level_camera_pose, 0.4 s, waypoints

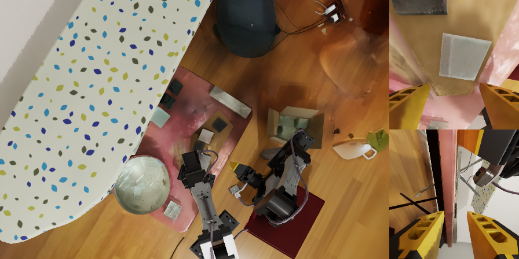R 167 1299 -12, -81 3 58, -5 -100 -2, 38. L 21 1291 -59, 0 100 0, 95 0 -30, 83. Camera 1304, 1 99 10, 100 -1 0
R542825247419503558495400498038 L505823235500600500595500470083

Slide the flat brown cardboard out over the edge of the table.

R542825247418504557495400498037 L505825234501600499595499470072
